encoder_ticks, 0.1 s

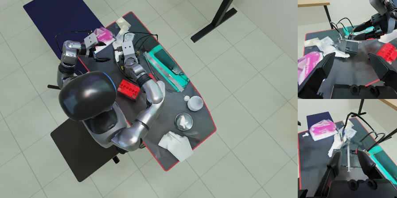R joints -99 -1 76 21 95 32 -25, 256 223 135, 34 74 -58, 91 -42 0, 37. L joints 18 39 71 -47 -18 74 -77, 164 279 173, 76 -31 -57, -34 -94 5, 82. Camera 70 -182 905, 15 19 -97, 78 -62 0
924,2040,2907,2286,3132,2417,1764,37,2248,2487,2857,1512,1839,2895,1171,82

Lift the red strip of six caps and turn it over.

927,2028,2903,2278,3119,2404,1772,38,2248,2487,2857,1512,1839,2895,1171,82
